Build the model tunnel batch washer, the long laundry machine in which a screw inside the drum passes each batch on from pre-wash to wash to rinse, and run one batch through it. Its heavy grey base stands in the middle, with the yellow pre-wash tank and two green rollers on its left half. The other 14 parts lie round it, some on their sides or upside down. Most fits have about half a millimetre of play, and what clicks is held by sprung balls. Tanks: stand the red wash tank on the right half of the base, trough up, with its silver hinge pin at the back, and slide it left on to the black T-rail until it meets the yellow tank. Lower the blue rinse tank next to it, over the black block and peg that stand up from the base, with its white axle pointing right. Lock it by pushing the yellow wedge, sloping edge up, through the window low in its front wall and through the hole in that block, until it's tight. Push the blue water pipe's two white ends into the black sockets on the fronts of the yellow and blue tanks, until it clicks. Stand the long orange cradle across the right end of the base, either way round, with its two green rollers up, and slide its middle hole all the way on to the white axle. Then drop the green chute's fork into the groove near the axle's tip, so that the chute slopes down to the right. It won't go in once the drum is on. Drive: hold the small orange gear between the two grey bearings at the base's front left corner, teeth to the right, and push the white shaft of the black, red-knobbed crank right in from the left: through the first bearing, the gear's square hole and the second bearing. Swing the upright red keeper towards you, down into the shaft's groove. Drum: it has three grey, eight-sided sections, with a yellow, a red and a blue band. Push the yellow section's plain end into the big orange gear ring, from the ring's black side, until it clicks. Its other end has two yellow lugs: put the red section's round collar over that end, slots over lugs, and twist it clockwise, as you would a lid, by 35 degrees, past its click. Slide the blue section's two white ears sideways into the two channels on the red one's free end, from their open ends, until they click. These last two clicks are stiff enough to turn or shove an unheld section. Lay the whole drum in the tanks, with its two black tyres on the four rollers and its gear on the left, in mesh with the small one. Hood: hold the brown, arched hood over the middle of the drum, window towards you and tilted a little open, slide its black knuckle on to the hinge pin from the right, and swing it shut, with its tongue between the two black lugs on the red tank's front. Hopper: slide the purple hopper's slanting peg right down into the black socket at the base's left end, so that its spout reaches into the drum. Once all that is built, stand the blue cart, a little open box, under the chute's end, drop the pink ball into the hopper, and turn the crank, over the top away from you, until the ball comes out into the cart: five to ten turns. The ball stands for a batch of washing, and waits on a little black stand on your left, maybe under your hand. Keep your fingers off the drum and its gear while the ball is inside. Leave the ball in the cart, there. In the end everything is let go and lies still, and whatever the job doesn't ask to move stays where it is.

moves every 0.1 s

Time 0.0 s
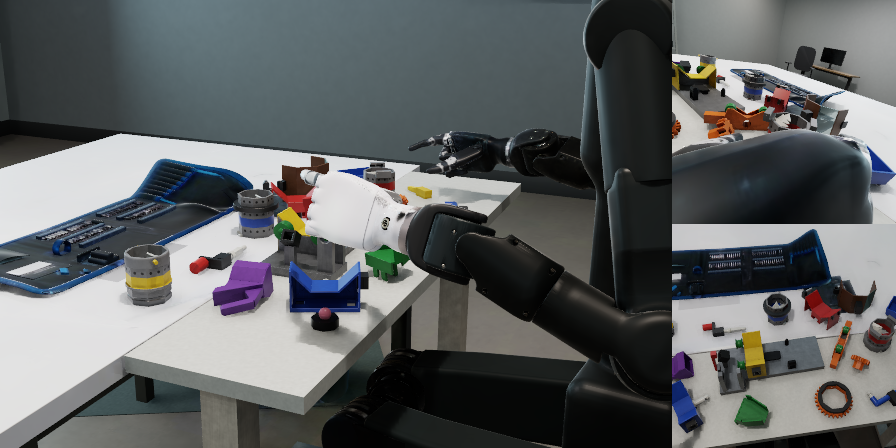C517 R541593650404508472471480593086e637595600 L503569516498505600403475499086e580594447

R500482500 L500480500
R499463500 L499461499
R507449493510496505500 L498441499502498514500
R514444487519493508500 L497436499501496526500e468493493
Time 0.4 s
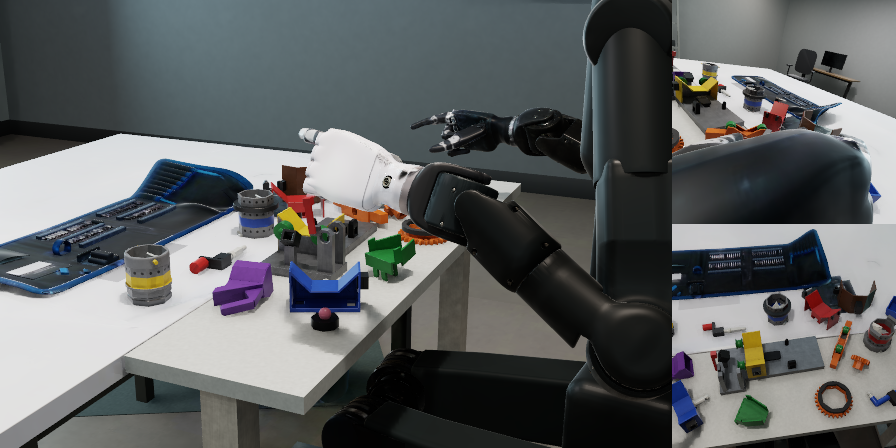C517 R541583650405508471470477593086e637594602 L502557515496505600405470498086e573591442

R527454477526489508500 L494433500505494531500
R538467471530487505500 L492431499507492534500
R542480469527486502500 L489432498509490534500
R541486470524486501500e547487501 L488433498510489534500
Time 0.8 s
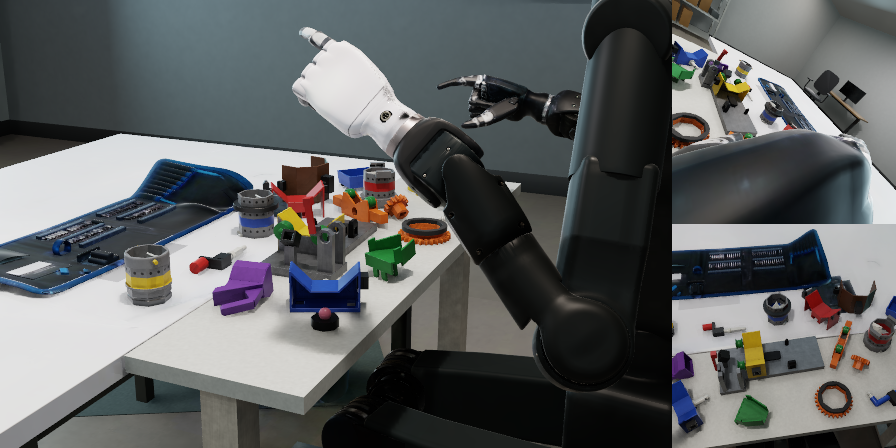C517 R555565637411513456458440568086e654590604 L499528514483491598433428482086e559592449

R525494483514491500500e527492499 L487433498510489534500
R510501495504498499500 L488432498511489534500
R501502498 L488434497511490532500
R499499497 L489438498510491530500
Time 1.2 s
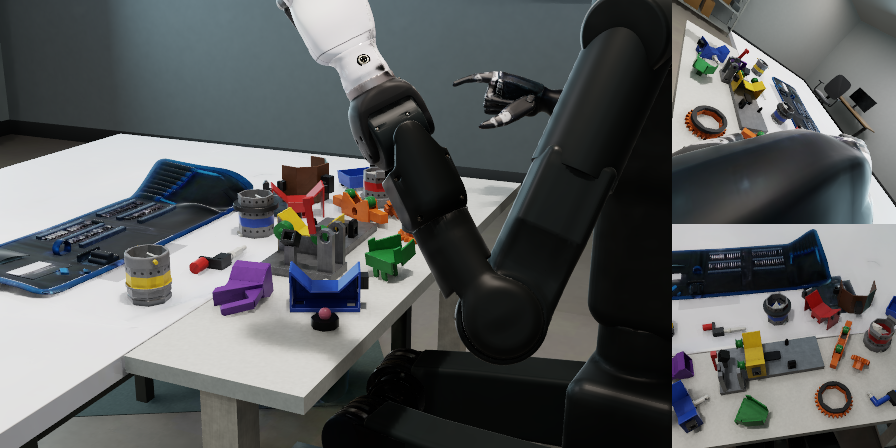C517 R560565635413517454454435561086e660588604 L495503513477469592475410464086e542590460

R499499497 L493462499506494518500
R499499498 L498484500503499506500
R499499498 L500497499
hold
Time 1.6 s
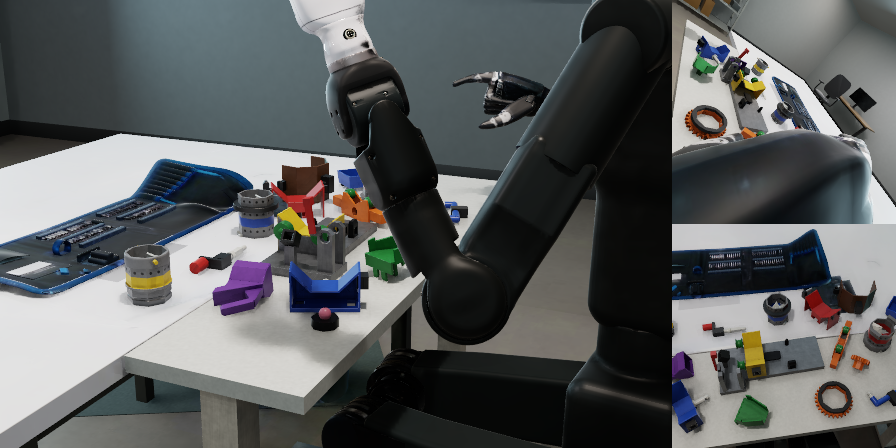C517 R560565634413518454454435561086e660588604 L494496513477463590485410460086e535587465

hold
hold
hold
hold
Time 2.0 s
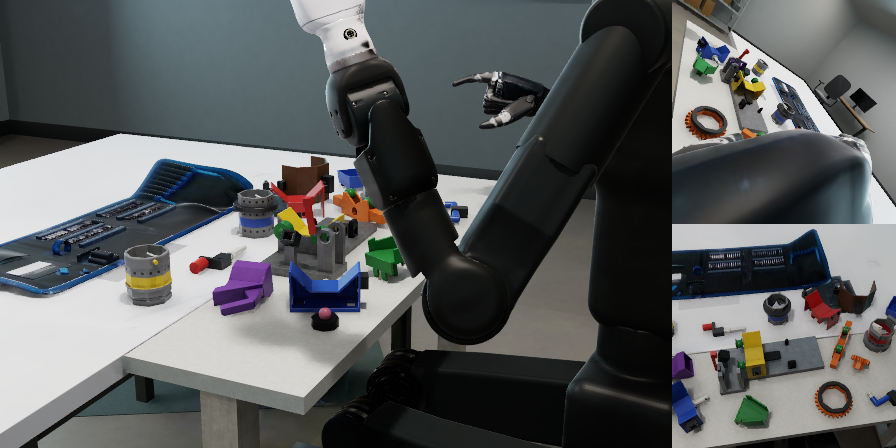C517 R560565634413517454454435561086e660589604 L494496513477463590486410459086e535587465

hold
L501500503e499499500
L501498510498502501500e494496499
L501497521495505501500e487491499
L501496531492507502500e480485499
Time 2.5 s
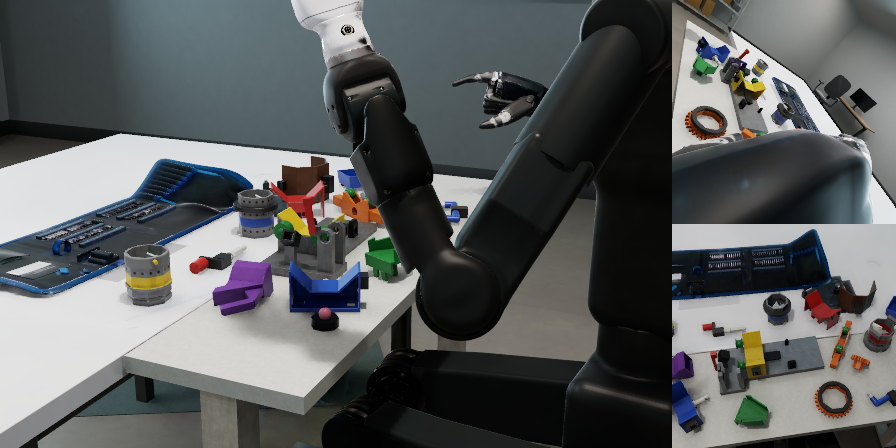C517 R560565634413517454454435561086e660589604 L495496517482466592485408463086e532585464

L502495539489509503500e475480499
L504496546487510504500e470474498
L506498551484510505500e467468497
L507502554481509506500e466463496
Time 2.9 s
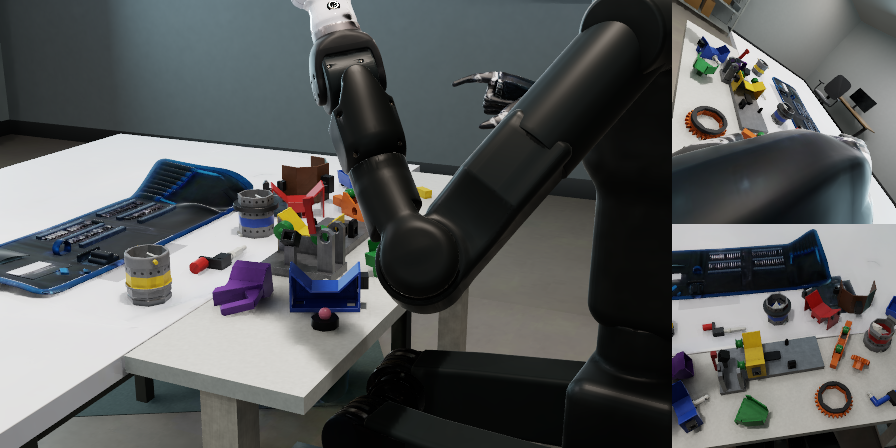C517 R560565634413517454454435561086e660589604 L496496533493480598486403480086e523577463

L506506553479508507500e466458495
L504512551477506507500e468453494
L500517545476503507500e470450493
L494522538475501508500e474447491
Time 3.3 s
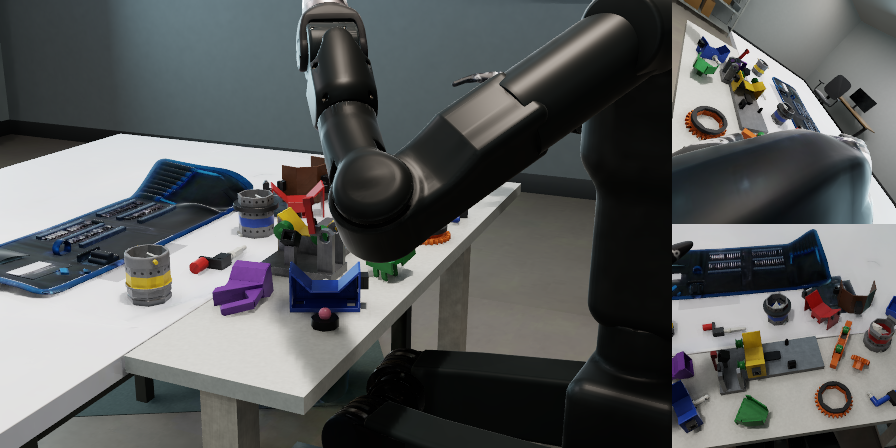C517 R560565634413517454454435561086e660589604 L497503555503514599494401514086e510558460

L486525529475498508500e478445489
L479527519475495508500e483444488
L473527509475493508500e488445486
L465526498476490508500e493447485
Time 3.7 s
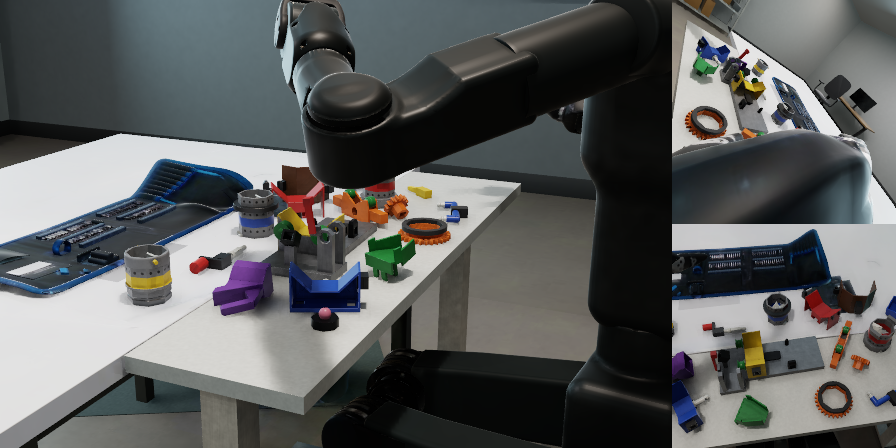C517 R560565634413517454454435561086e660589604 L489516562494546588501412547086e504538455

L460523488478488507500e498450484
L458519479481487507500e502454483
L456514472483486506500e505459483
L457511467485485506500e507464483
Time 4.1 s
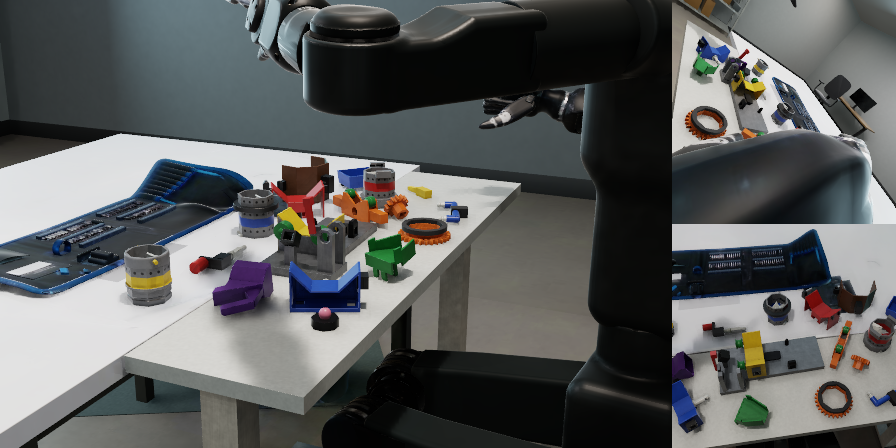C517 R560565634413517454454435561086e660589604 L474525555477566571498426568086e505522449

L461507465487486505500e509469484
L467505466489488504500e509475486
L472502470492490503500e508480489
L479501477494492502500e506486492
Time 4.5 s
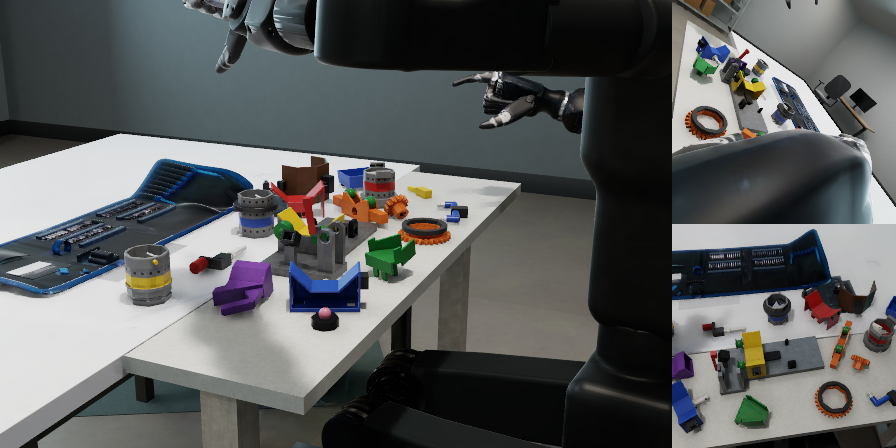C517 R560565634413517454454435561086e660589604 L461528543464574557490436576086e508513444

L488500486496495501500e504492495
L495500494498498501500e502496498
L498501498
hold
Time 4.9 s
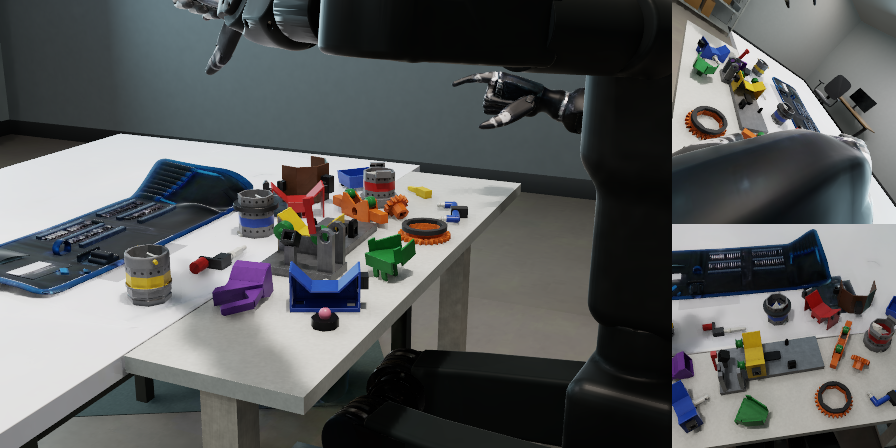C517 R560565634413517454454435561086e660589604 L459528540462575555488437577086e509512443

hold
hold
R483505501504495498460
R466510502507491496460
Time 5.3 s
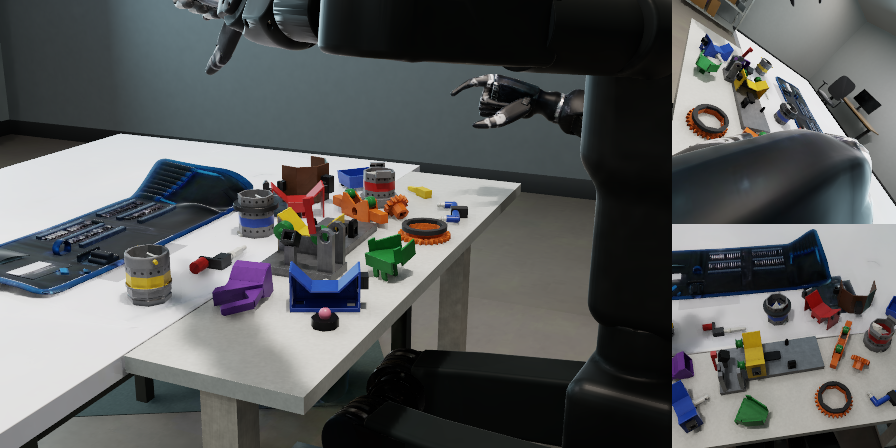C517 R556567634415520451451435557056e656588607 L459528540462575555488438577086e509511443

R450511504514487491470
R442509505521484488486
R438507506526482487495
R437506507528482487500
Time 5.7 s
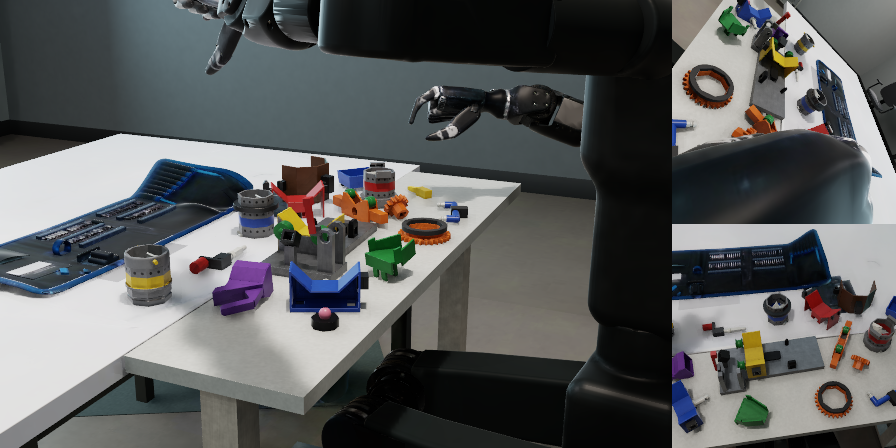C517 R535576634435550444428435525033e638581623 L459528540462575555488438577086e509511443

R437506507530484488500
R436505507530485489500e434452538
R437508502530485490500e433449529
R438510503532486490500
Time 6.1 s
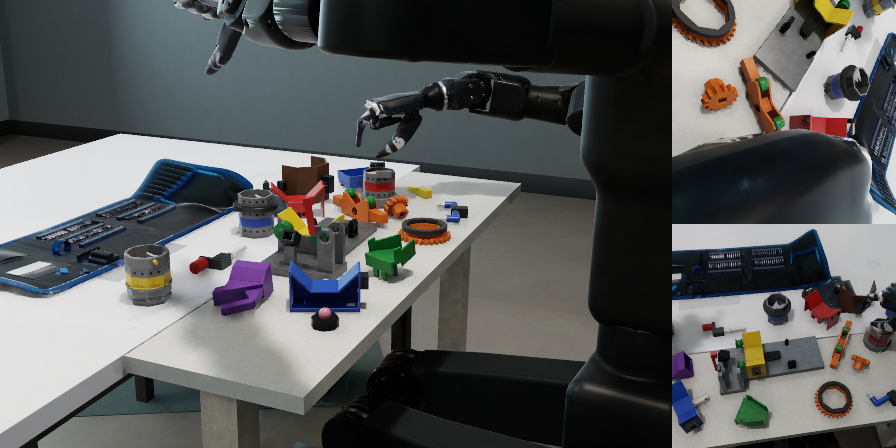C517 R512586635458582460416449483033e613565635 L459528540462575555488438577086e509511443

R442514500529488492500
R447518497528489493500
R462520495517494496500
R474521492507498498500
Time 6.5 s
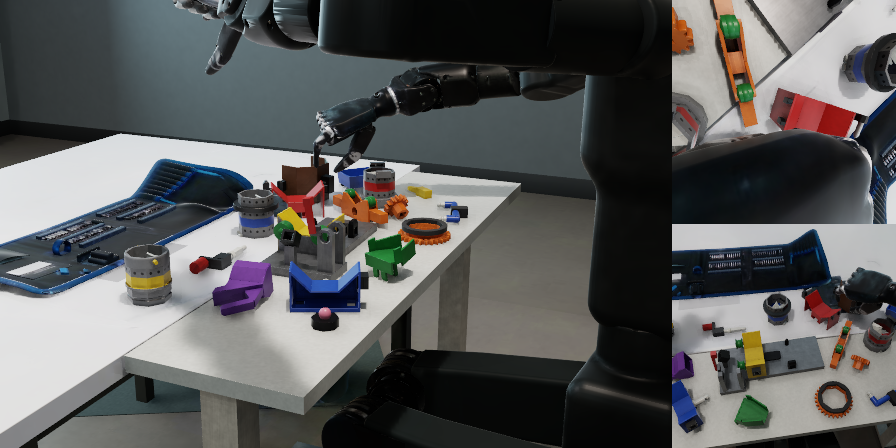C517 R495595635468593483415464461033e593552635 L459528540462575555488438577086e509511443

R489516494
R497507495
hold
hold
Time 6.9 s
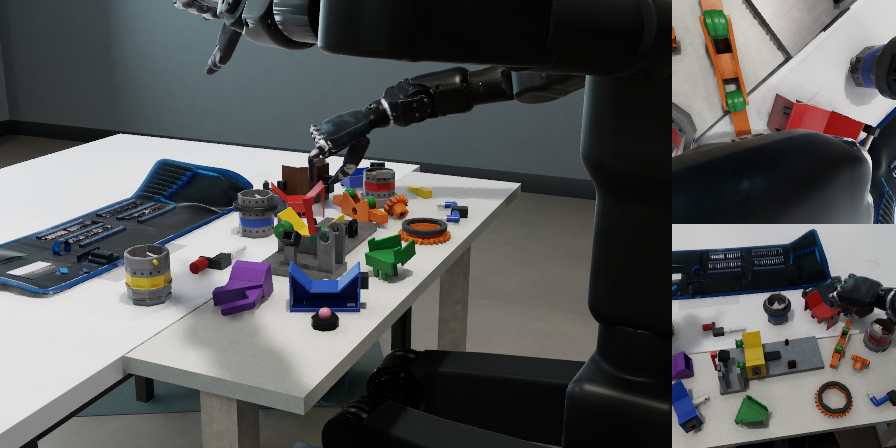C517 R494599633470594484415466460033e589552632 L459528540462575555488438577086e509511443

R500500502
R500500502
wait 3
R498504500
R497508499
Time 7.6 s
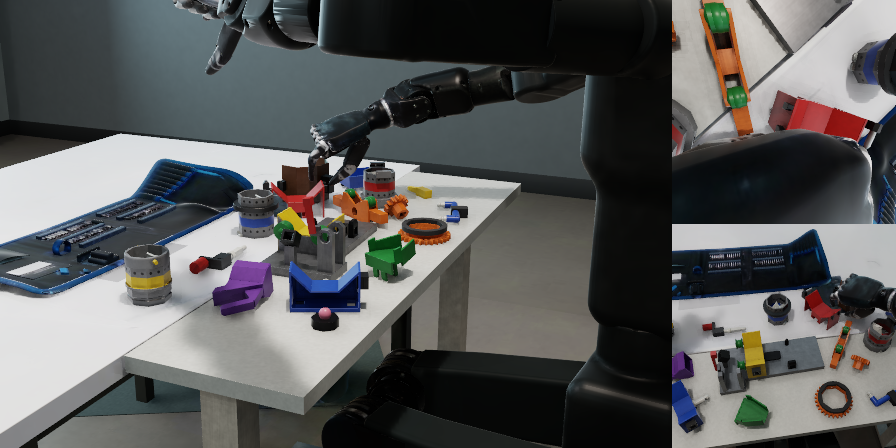C517 R494600634470594484415466461033e589552632 L459528540462575555488438577086e509511443

R497509498
R496508495
R497505496
R497504496
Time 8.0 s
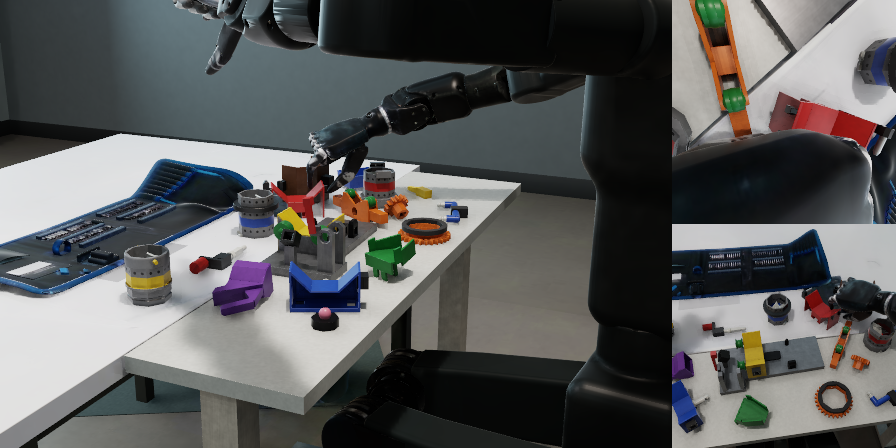C517 R493603633470594484415466460033e587552630 L459528540462575555488438577086e509511443

R496505497
R496507497
R497504497
R498501496
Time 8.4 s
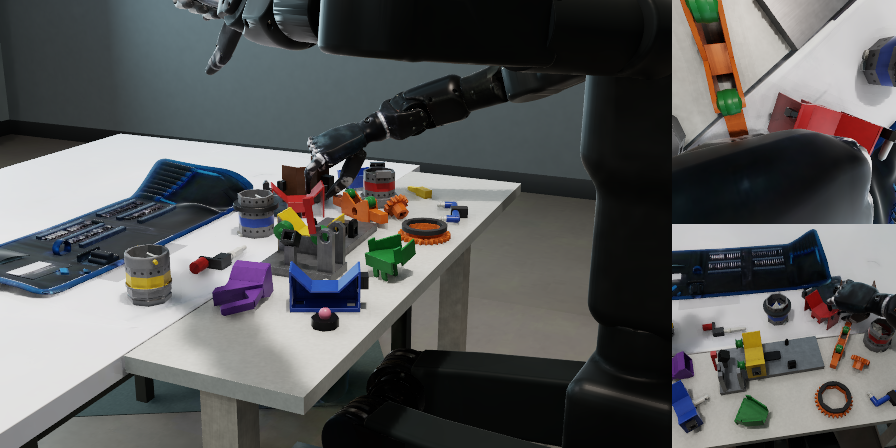C517 R492605633470594484415466460033e585551629 L459528540462575555488438577086e509511443

R499499497
R499500498499500501470
R499500499499500501470
R500501499500500500482
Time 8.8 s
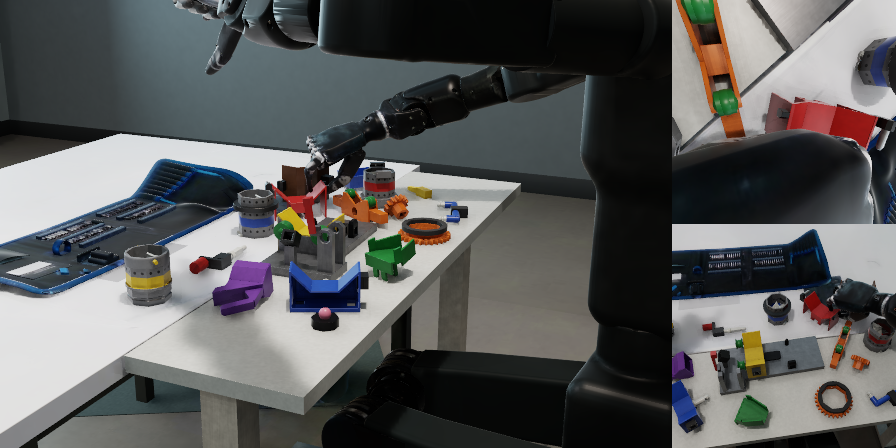C517 R492604633469594484415465460021e585551629 L459528540462575555488438577086e509511443

R500501499500500500483
R500500499500500500484
R500500499500500500484
hold
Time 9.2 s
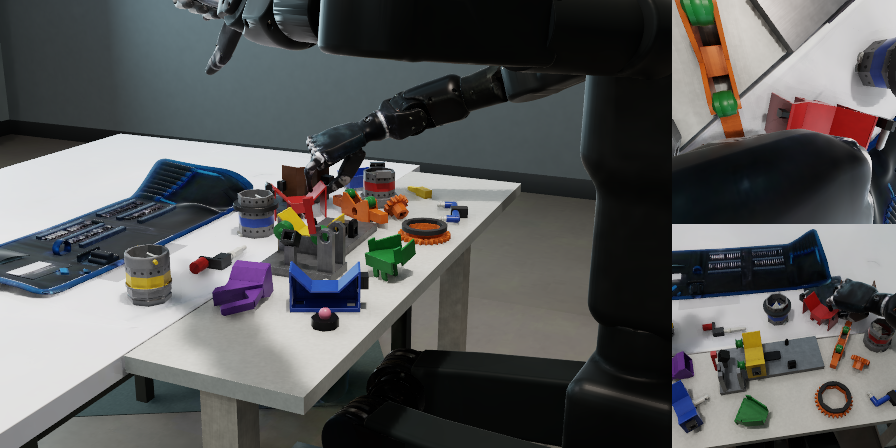C517 R492604632469594483415465460021e585551629 L459528540462575555488438577086e509511443

hold
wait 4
R500484501
R501468500
R503451499503497503490
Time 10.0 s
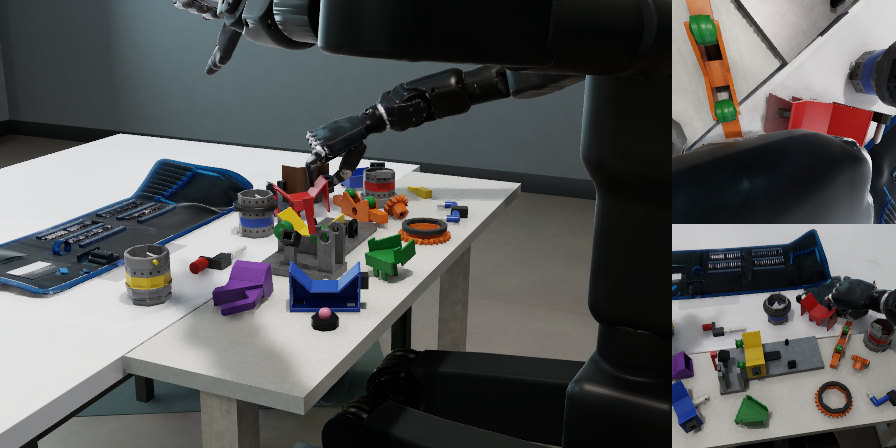C517 R492601630471594482415467460020e587550631 L459528540462575555488438577086e509511443

R503439499506495506490
R510449482515495508490e524474527
R518464467523496510490e524482522
R526485449517504509490
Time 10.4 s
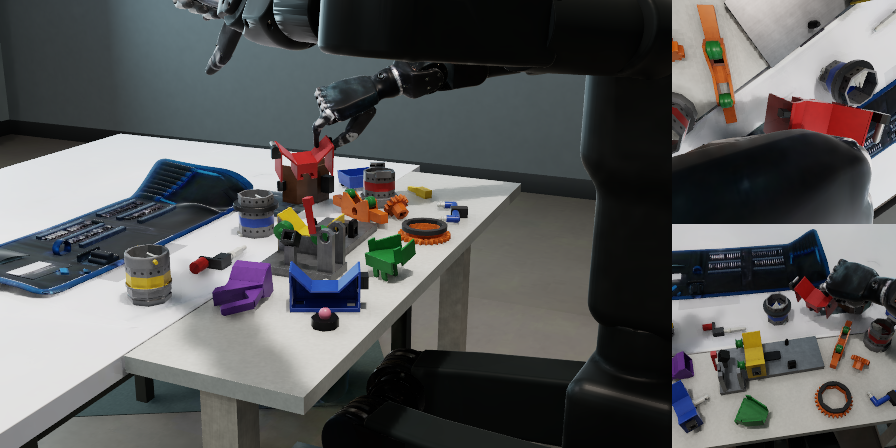C517 R496580622460592504420467450020e595544639 L459528540462575555488438577086e509511443

R525497441508514511490
R525512440494523508490
R522518438483526505490e503602428
R518523444475526502490
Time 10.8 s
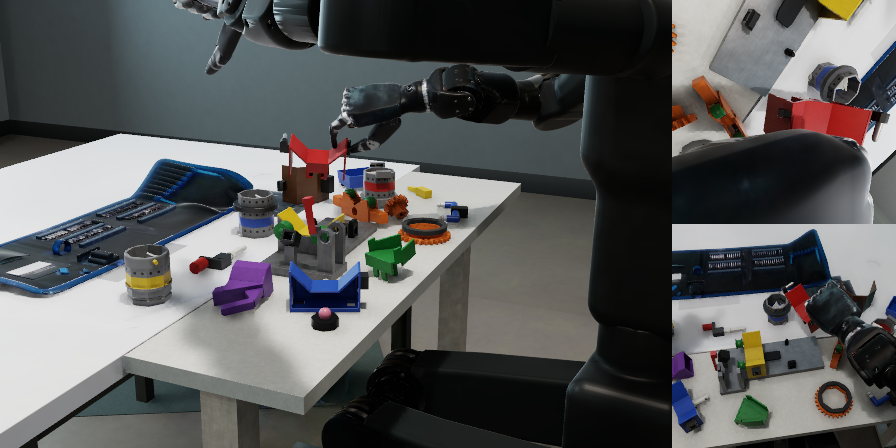C517 R504581606454587517411457482019e596566626 L459528540462575555488438577086e509511443

R517532446471524497490
R512531457478518494490
R506525465483513494490e496529436
R503516481491507496490e498515463
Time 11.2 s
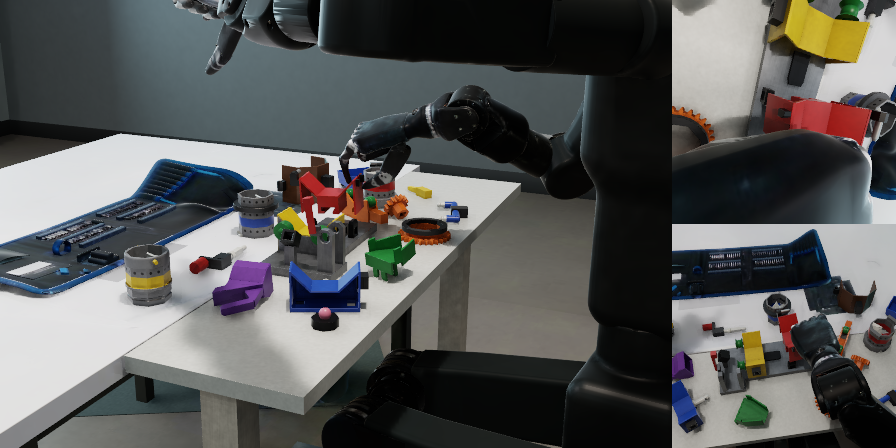C517 R508591594462593505408462513019e596585600 L459528540462575555488438577086e509511443

R501507490496502498490
R500501498
R499498501
R499499501
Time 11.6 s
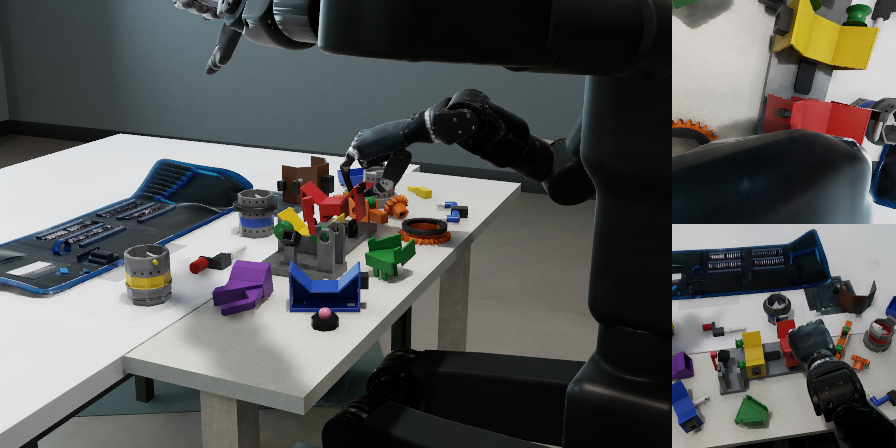C517 R509593591465594502408465517019e596586596 L459528540462575555488438577086e509511443

R499499501
hold
hold
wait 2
R501504501500502504490
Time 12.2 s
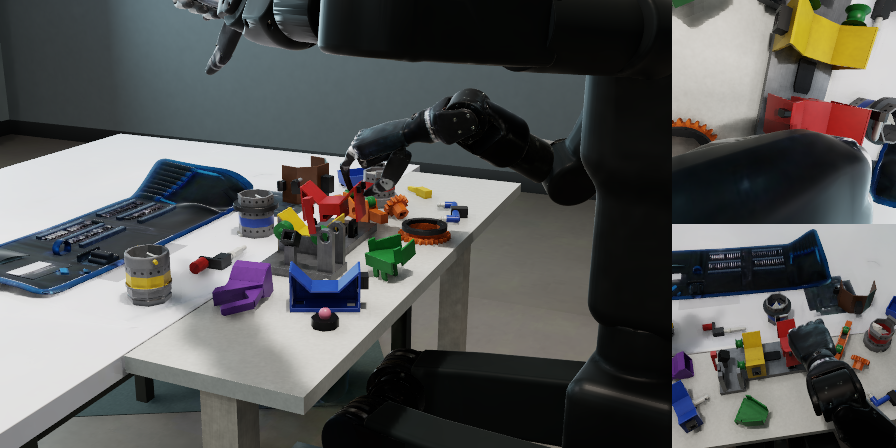C517 R508592592463593503408463517019e596587595 L459528540462575555488438577086e509511443

R503509502501505508490
R505513500500506506490e519518471
R507516497497505503490
R505515496497502501490
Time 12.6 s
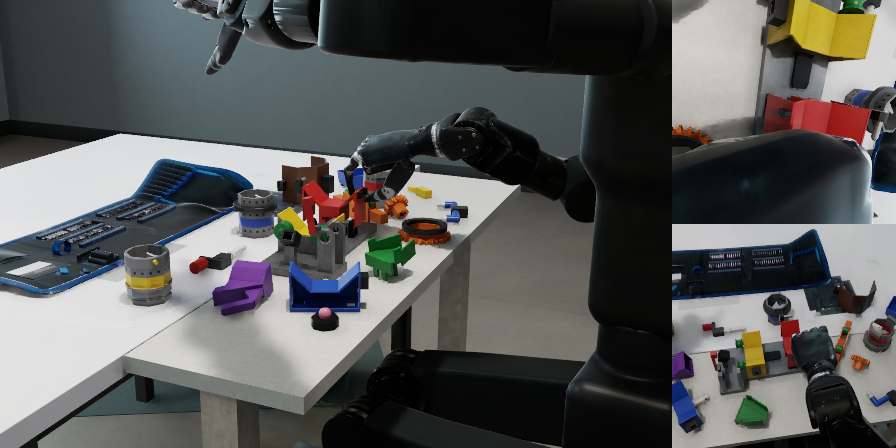C517 R510596592457590507413457522019e601591588 L459528540462575555488438577086e509511443

R502511498e509508479
R501509500e508507477
R501509496
R501510496
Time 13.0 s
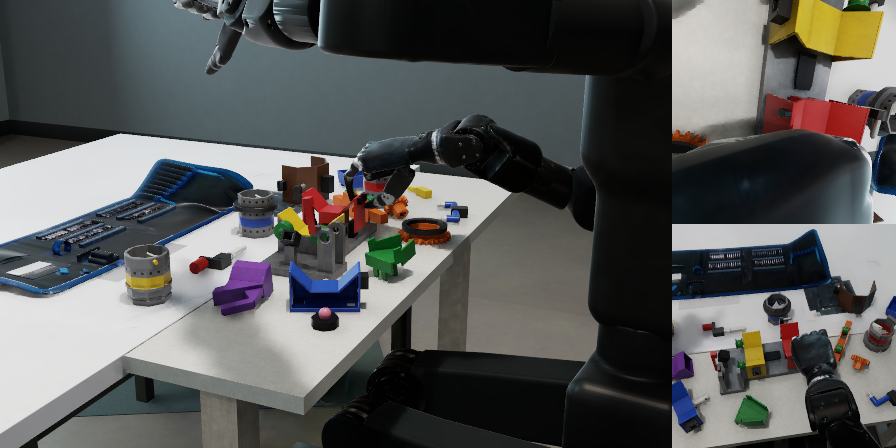C517 R509598592456590506413456522019e603593582 L459528540462575555488438577086e509511443

R501509498e506504481
R501507499e505504478
R501505496
R501503496
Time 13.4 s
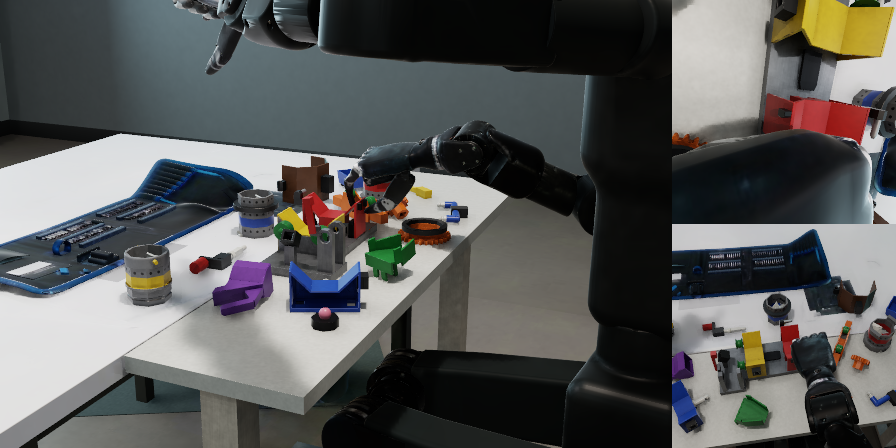C517 R509600592456589507413456522019e604594577 L459528540462575555488438577086e509511443

R501501498
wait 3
R500501496
R500499493500501500490
R499499492
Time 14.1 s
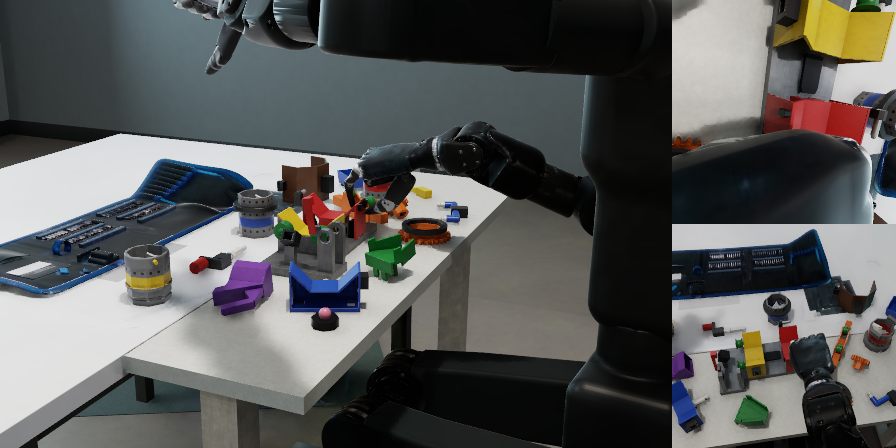C517 R510600591456590507413456522019e604594575 L459528540462575555488438577086e509511443

R498498492e498500484
R498498496e499500485
R498498495
R497498495
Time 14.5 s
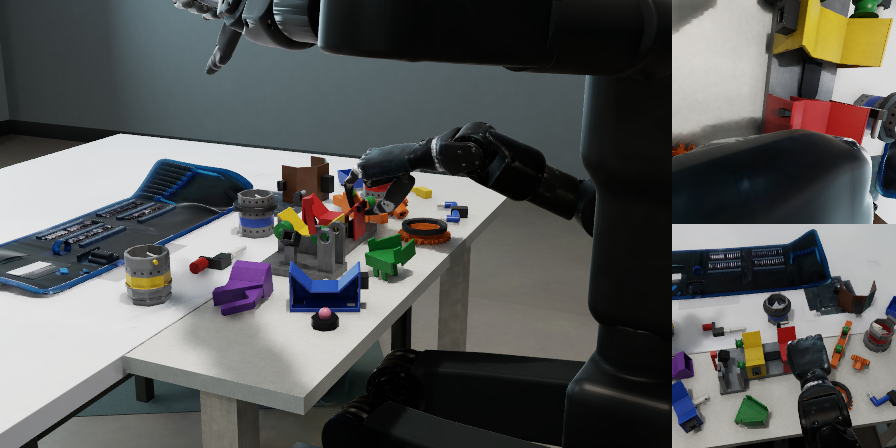C517 R509600590456590507413456524019e604594571 L459528540462575555488438577086e509511443

R497498495
R495497494500499502490
R495496493
R496497496
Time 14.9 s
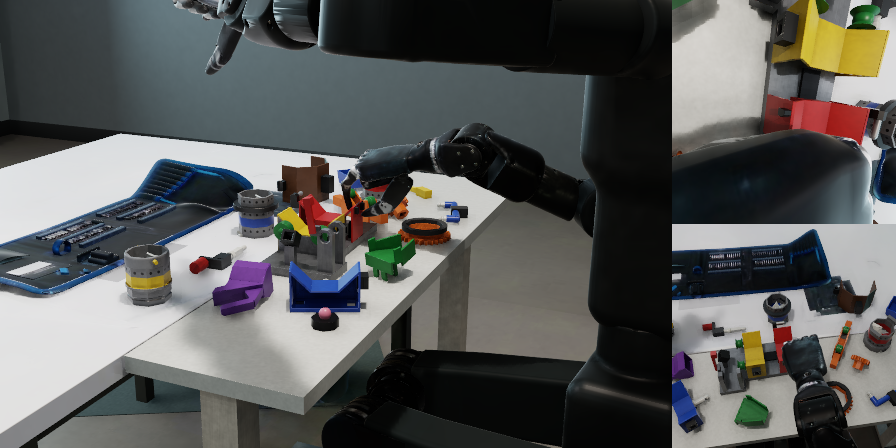C517 R508600588456589507413455523019e603594570 L459528540462575555488438577086e509511443

R498497498
R499498499
R499498500
R499498499
R499498500
R499498500
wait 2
R497500493501499500490
R495500487501497500490
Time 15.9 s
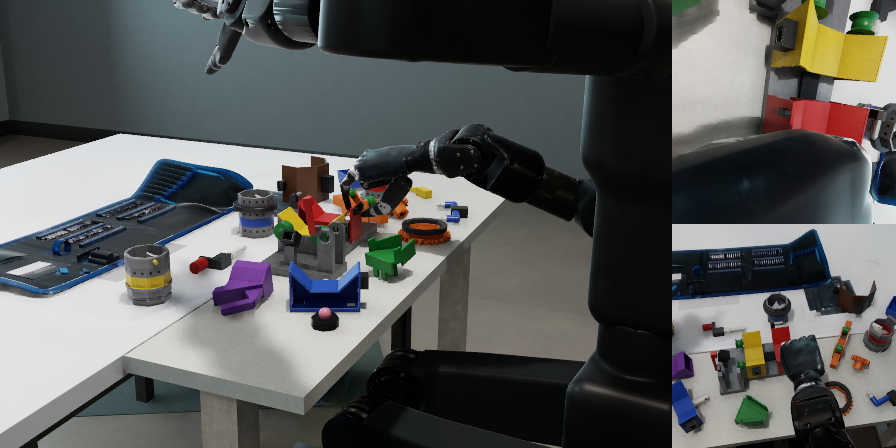C517 R508600586455589507413455522019e603594569 L459528540462575555488438577086e509511443

R495500488
R495500488
R494500485499497500490
R494500483499495500490
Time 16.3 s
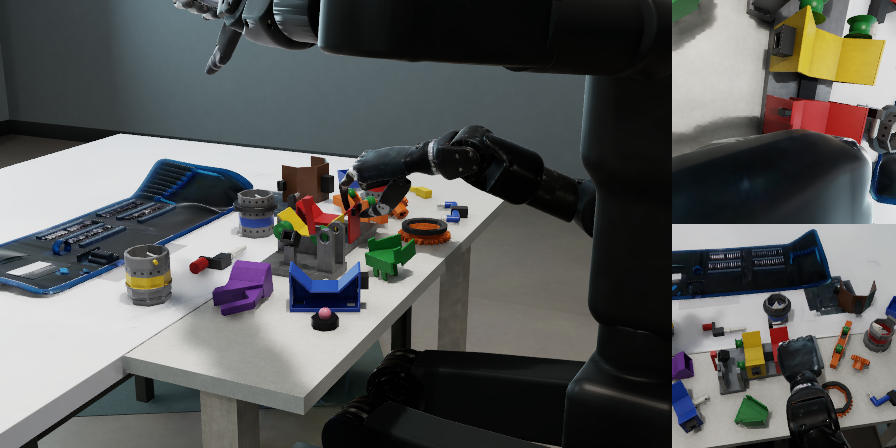C517 R507600585455589508414454523018e603593568 L459528540462575555488438577086e509511443

R493500481499494500490
R493500481499494499490
R493500479498494499490
R493501477498494499490
